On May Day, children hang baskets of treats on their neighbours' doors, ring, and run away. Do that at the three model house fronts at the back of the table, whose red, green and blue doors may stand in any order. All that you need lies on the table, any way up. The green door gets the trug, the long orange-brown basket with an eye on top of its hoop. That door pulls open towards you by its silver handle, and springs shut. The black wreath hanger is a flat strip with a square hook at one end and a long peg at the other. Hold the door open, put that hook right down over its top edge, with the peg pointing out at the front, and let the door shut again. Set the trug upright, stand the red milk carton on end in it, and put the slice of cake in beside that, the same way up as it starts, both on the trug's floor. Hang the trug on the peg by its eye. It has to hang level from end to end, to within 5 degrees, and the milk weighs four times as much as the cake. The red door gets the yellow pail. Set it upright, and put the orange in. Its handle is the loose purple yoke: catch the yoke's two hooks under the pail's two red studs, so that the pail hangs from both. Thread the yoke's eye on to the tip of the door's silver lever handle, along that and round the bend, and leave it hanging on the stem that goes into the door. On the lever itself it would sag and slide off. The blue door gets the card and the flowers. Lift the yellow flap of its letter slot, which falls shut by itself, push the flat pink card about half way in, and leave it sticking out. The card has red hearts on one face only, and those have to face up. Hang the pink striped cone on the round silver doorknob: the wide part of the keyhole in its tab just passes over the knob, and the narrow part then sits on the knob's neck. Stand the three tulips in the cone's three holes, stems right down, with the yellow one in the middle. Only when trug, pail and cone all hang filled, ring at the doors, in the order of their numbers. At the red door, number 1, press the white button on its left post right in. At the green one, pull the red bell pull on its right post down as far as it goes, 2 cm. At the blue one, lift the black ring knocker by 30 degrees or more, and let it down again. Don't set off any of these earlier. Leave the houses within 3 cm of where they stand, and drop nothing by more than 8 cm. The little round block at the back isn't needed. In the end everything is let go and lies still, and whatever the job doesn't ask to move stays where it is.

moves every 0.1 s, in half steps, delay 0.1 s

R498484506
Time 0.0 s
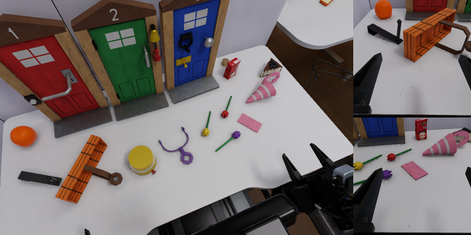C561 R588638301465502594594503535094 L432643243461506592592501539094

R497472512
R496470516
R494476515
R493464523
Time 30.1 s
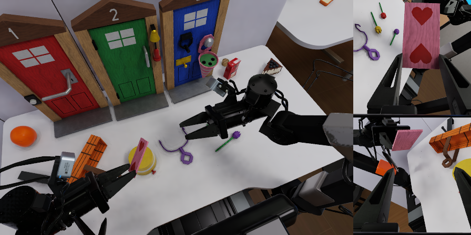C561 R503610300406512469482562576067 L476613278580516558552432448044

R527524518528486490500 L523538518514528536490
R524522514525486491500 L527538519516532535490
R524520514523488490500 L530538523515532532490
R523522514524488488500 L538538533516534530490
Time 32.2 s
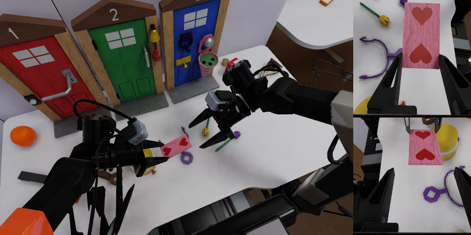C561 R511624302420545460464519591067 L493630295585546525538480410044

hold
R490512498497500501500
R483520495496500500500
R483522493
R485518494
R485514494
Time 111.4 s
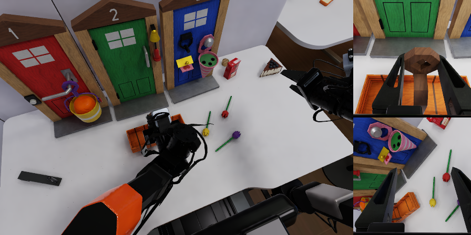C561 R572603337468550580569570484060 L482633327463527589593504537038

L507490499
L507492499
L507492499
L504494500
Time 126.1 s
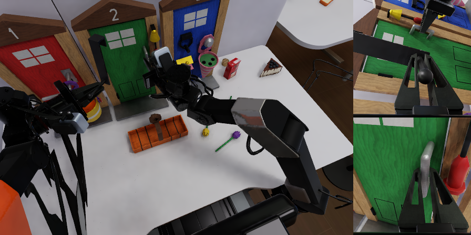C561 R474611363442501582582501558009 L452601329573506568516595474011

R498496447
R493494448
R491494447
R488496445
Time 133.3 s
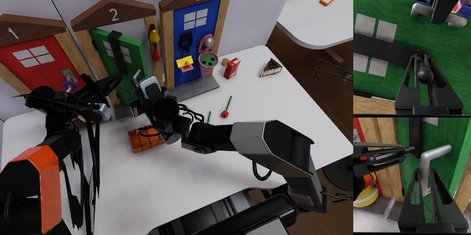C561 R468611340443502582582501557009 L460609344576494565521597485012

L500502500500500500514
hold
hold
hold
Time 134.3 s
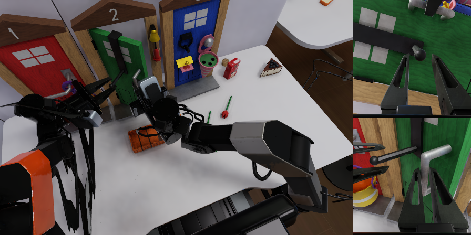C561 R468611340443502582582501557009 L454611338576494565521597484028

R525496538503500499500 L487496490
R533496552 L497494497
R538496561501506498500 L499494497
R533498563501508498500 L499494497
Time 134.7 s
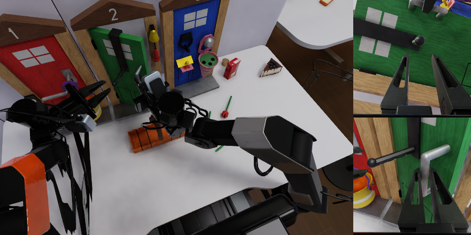C561 R471611346440501580580501560009 L451611336576494565521597484028

R528500559501506498500 L499494497
R520500541501506498500 L499494497
R515500536501506498500
R514500536499506497500
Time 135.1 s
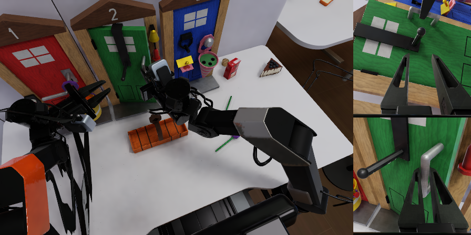C561 R473611353440501580580501559009 L451610336576494565521597485028

R514500536
R511500526
R511500522
R511500522
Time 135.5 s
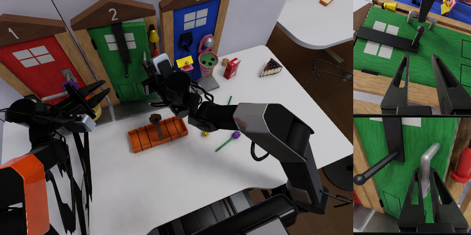C561 R473611358441501581581501559009 L451610336576494565521597485028

R509500521
R509500521
R509500521
R510500517
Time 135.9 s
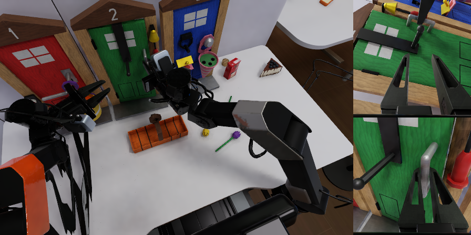C561 R474611361441501581581501559009 L451610336576494565521597485028

R508502512500504500514
R510500508500506500513
R510502506501506498508
R510500506
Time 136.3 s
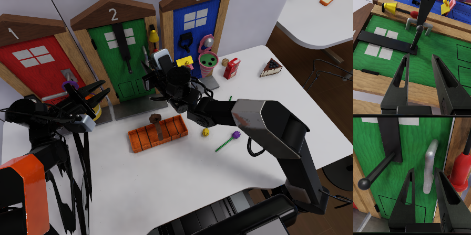C561 R473611362441501581581501559021 L451610336576494565521597485028

R510500506
R509500504
R506500502
hold
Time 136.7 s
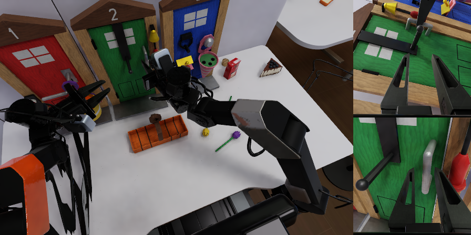C561 R474611362442501581581501558021 L451610336576494565521597485028

hold
hold
hold
R512496481 L491500485493488495500
R524494462499500502500 L482498471487478490500
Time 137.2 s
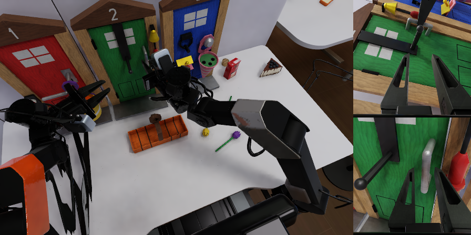C561 R475612362443501582582501557021 L451610336575494566521596484028

R537492450498500504540 L470494440477464486500
R543488448498502504540 L461494421473454482500
R561496473491510501540 L456490402469446481500
R573502495487516501520 L453492397465444479500
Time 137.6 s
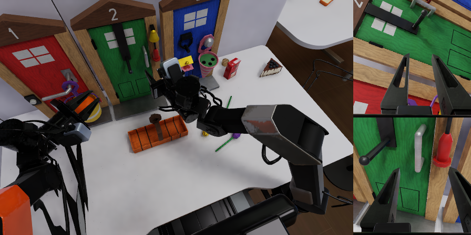C561 R482613355445504583583502555060 L444609325553499585537590478028

R599508512480526501508 L454490395466444478500
R618512524477534499500 L453490397468442478500
R629512527477538499500 L455488398467444480500
R634510526478540502500 L457484398469446481500
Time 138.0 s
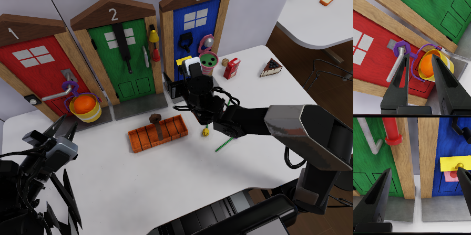C561 R500617358462517591592508538073 L433608305515518597560576477028

R634512526480540501500 L458478403471446482500
R634514526480542501500 L457478405473448482500
R634516526483544500500 L465482417476454484500
R633518528485544500500 L467484426477458486500
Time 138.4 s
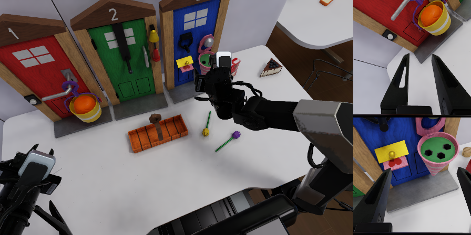C561 R529622363492533594599511505074 L422606284479541588578561490028

R625526538487542499500 L476488447480472490500
R617536546487542499500 L484490465486480492500
R608552557486544498500 L490496483493488495500
R605566566486544497500 L497498497
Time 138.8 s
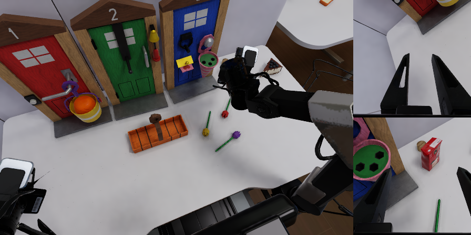C561 R549627370515540591597511479074 L419605276468551580583556497028

R601574571487544495500
R601580569486544497500
R601580571486544497500
R601580571487544495500
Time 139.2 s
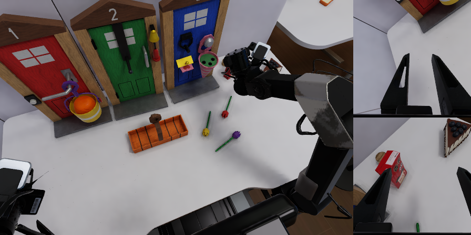C561 R568638382540546579587508451074 L419604276468551580583556497028

R596578567487542495500
R593580564486540497500
R579570556488534497500
R569564548491528496500
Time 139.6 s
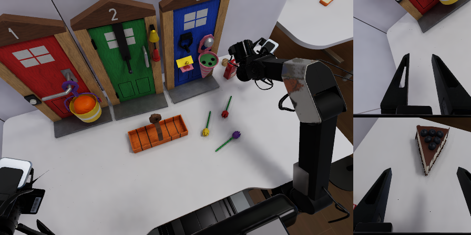C561 R588650395563550560568503427074 L418604276468552579583556497028

R548552535493520497500
R537542526494516498500
R520526515496508498500
R508516507
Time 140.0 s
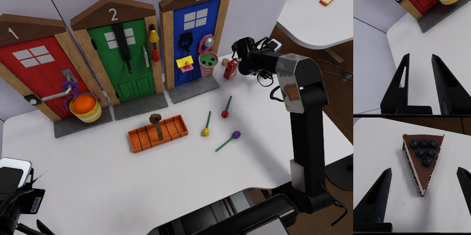C561 R595656400569550552561500420074 L418604276468552579583556497028

R503508503
R501504503
R502504501
R502504501
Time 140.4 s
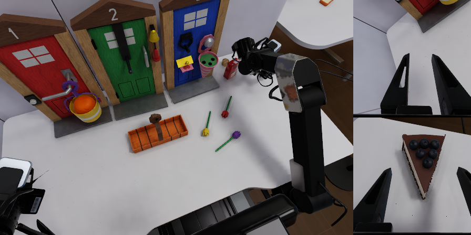C561 R595657400569550552560499420074 L418604276468552579583556497028

R502504501
hold
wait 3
R514510508503500503500
R524520514
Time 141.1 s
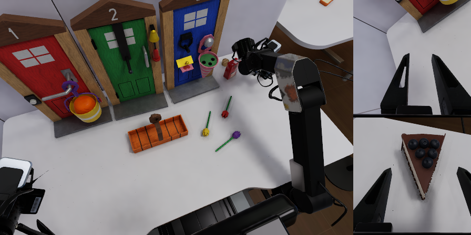C561 R596657401569550552560500420074 L418604276468552579583556497028

R530524512503502503500
R519516508
R512514507
R511512509
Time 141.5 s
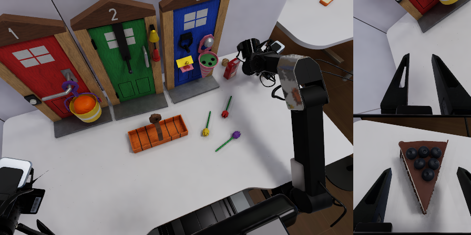C561 R600660403569550552559503419074 L418604276468552579583556497028

R514514508
R511512505
R509510506
R508508507
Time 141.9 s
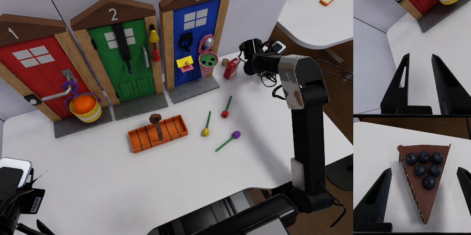C561 R602662405569550552559503420074 L418604276468552579583556497028

R511508511502500501500
R510508508
R505506504501498503460
R501504503499498502460
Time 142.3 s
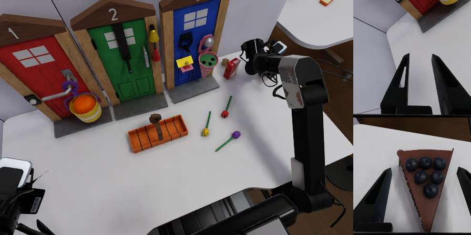C561 R604663406569550553559504420067 L418604276468552579583556497028

R500500500500500500460
R500498500500500500460
R498500499498500499460
R498500499500500500460
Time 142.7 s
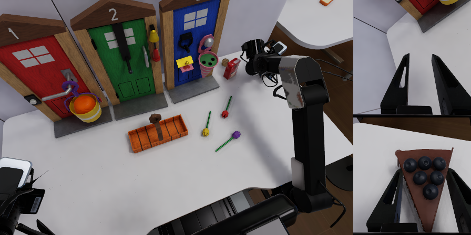C561 R604663406568551553560504420046 L418604276468552579583556497028

hold
hold
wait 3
R500476500
R501452498
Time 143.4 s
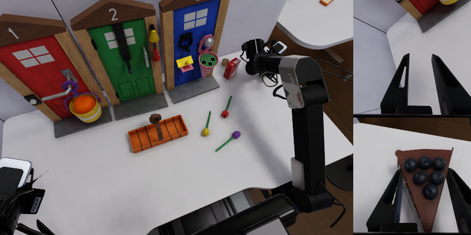C561 R604663406568551553560503420046 L418604276468552579583556497028

R490438494497496501490
R480428492501490503490
R460446477498478506490
R443464464493470508490
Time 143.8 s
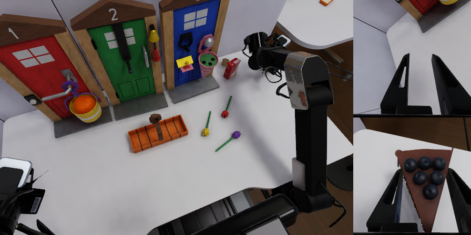C561 R602655405565553554563502423046 L418604276468552579583556497028

R419474443490456509490
R402470432489446511490
R391464419489436511490
R387458417494432510490
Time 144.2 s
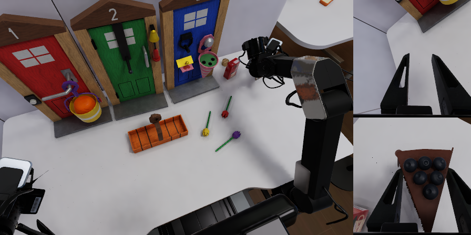C561 R586653395542563566585499447046 L418604276468552579583556497028

R389460416496432509490
R390462414497432507490
R391464417500432506490
R391466417502430505490
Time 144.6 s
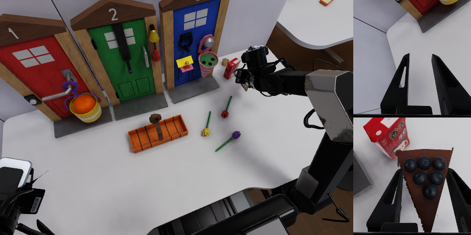C561 R561649377499569573600502499046 L418604276468552579583556497028

R393470418506430507490
R393472418506432507490
R394474420509432506490
R394474420510432506490
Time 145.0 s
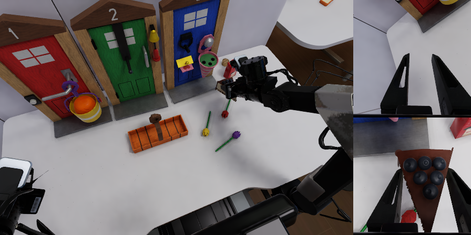C561 R539645362462566565588504547046 L418604276468552579583556497028

R396482421512432507490
R398490422514432508490
R398506422516432509490
R399522420516432509490
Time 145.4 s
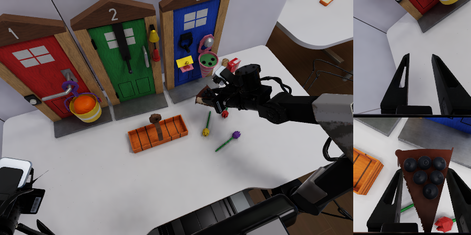C561 R522642349435558548560501580046 L418604276468552579583556497028

R404540424515438506490
R408548428515440506490
R421542440512448507490
R433538451510458506490
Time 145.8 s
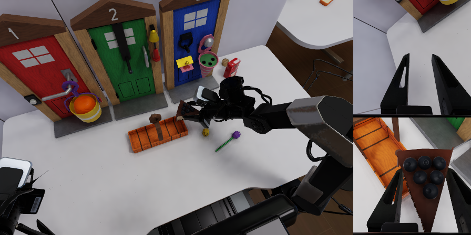C561 R503646334415548522521492597046 L418604276468552579583556497028

R450530464509470506490
R462524472505478504490
R478514485502488501490
R491508494
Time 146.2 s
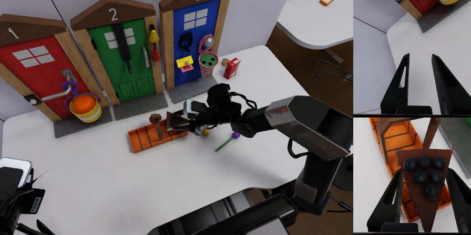C561 R495651328411544508502487599046 L418604276468552579583556497028

R497502497
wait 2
R491504494
R488508493496500498490
R486510492
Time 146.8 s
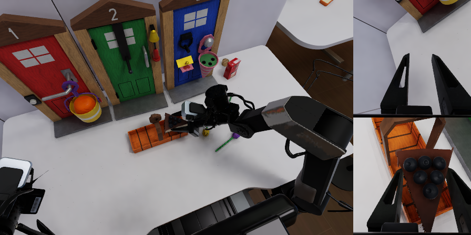C561 R493651327411545507501487599046 L418604276468552579583556497028

R485510494
R485510494497502497490
R485508494
R488506493
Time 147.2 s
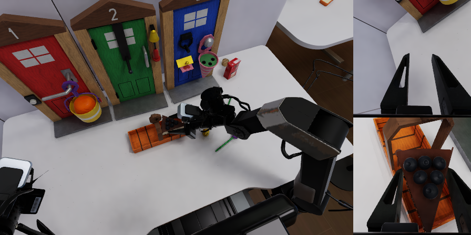C561 R491653325411546506501489599046 L418604276468552579583556497028

R493504497
hold
hold
hold
